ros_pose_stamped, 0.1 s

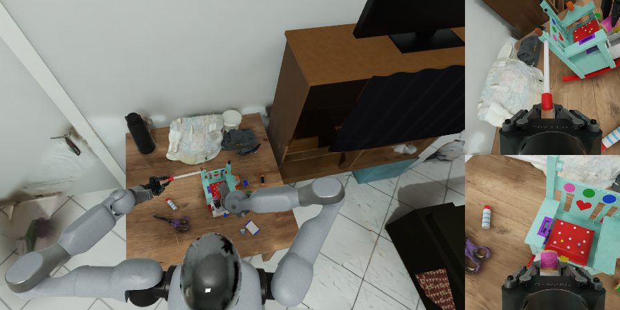R 419 30 140, 39 30 -87, 61 -80 0, 29. L 483 269 221, 66 -44 -61, -74 -23 -63, 20. Camera -81 -37 1403, 52 0 -86, 3 -100 2
right_pose: {position: {x: 0.4186, y: 0.0301, z: 0.1396}, orientation: {x: -0.917, y: -0.309, z: -0.239, w: 0.082}}
right_gripper: {position: 0.0293}
left_pose: {position: {x: 0.4835, y: 0.2690, z: 0.2208}, orientation: {x: -0.655, y: 0.615, z: -0.433, w: 0.074}}
left_gripper: {position: 0.0195}

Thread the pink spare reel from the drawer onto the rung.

right_pose: {position: {x: 0.4379, y: 0.0327, z: 0.1633}, orientation: {x: -0.889, y: -0.376, z: -0.240, w: 0.101}}
right_gripper: {position: 0.0000}
left_pose: {position: {x: 0.4836, y: 0.2692, z: 0.2207}, orientation: {x: -0.655, y: 0.615, z: -0.433, w: 0.075}}
left_gripper: {position: 0.0000}
